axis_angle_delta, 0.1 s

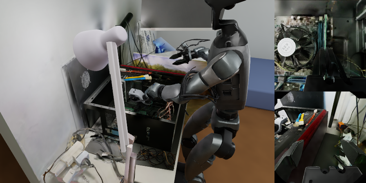R 239 -274 212, 87 39 -30, 39 -92 -6, 82. L 357 49 45, 55 3 -83, 4 -100 -1, 2. Camera 83 745 679, 29 -77 -57, -94 -35 0

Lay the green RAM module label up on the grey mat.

left position: -0.1 -0.2 1.1; rotation: 0.00 0.96 -0.27 0.3; gripper: 0.0
